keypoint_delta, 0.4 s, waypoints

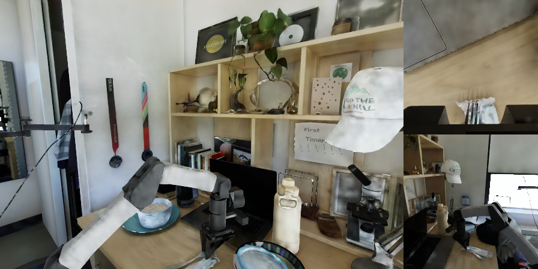R 9 490 602, -3 100 -2, 44 0 -90, 19. Camera 517, 0 13 99, 100 1 0

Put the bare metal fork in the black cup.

R424369562577475565569478605
